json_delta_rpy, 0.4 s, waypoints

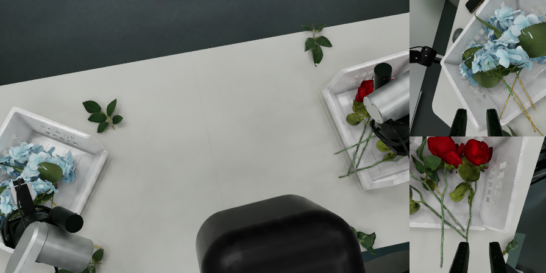R 280 -488 204, -26 -30 -92, -91 -26 34, 21. L 297 441 233, 38 55 -75, 21 -84 -50, 21. Camera 138 42 1158, 28 -7 -96, -24 -97 0

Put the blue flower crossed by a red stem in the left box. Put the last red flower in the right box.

{"done": true}
